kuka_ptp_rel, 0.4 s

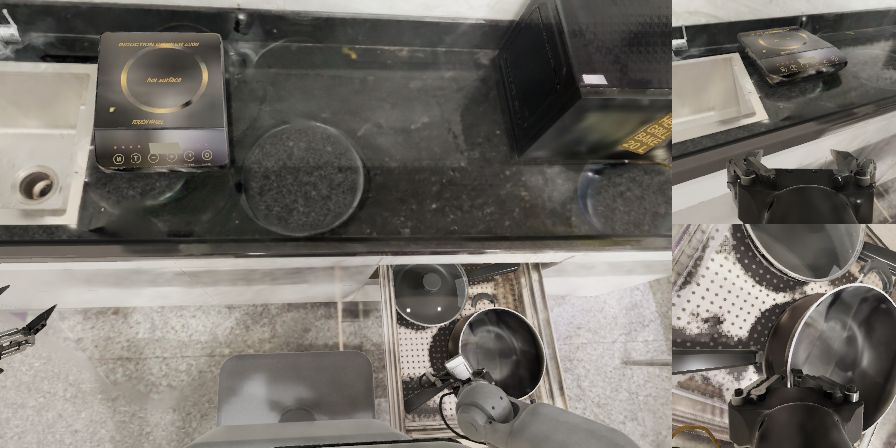R joints -141 9 40 129 67 -38 47, 132 -422 -231, 18 -31 -93, 47 -81 36, 5. L joints 137 -51 -110 -123 -55 32 49, 290 443 92, 73 -32 -61, -38 -93 3, 88. Camera 152 2 846, 33 -10 -94, -4 -100 9

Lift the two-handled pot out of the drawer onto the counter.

R: PTP_REL {A1 -8.72, A2 4.40, A3 8.82, A4 1.46, A5 -10.06, A6 -3.76, A7 -6.02}
R: GRIP(0.0)
